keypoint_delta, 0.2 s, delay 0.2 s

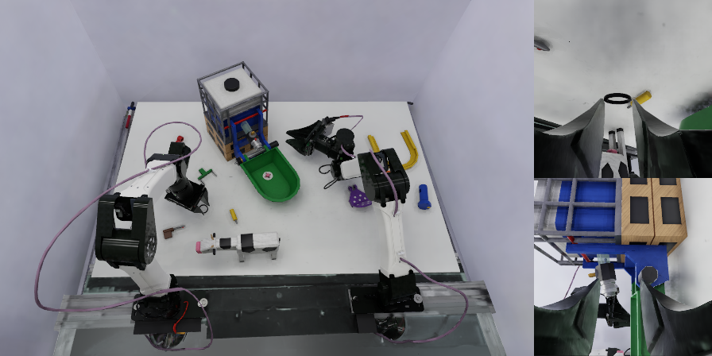R 102 883 704, -83 0 56, 0 100 1, 41. L -184 921 446, 10 99 7, 45 -11 89, 28. Camera 981, 2 86 52, 100 -2 0

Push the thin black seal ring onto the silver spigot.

R500500500500495500500504500 L538491496458492528474489585
